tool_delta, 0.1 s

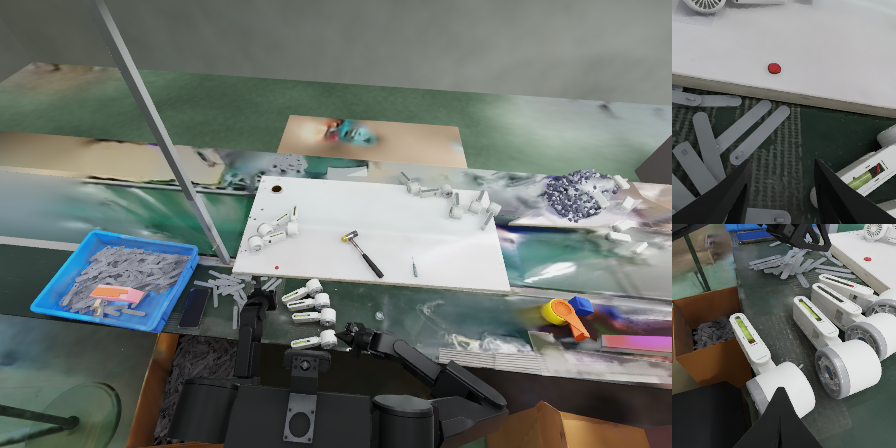R 23 1095 367, -85 42 33, 36 1 93, 0. L -241 1114 544, 15 58 80, 98 -22 -3, 42. Camera 1167, 1 78 62, 100 -2 0

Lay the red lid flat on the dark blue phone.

R500500500 L528500524501475515499
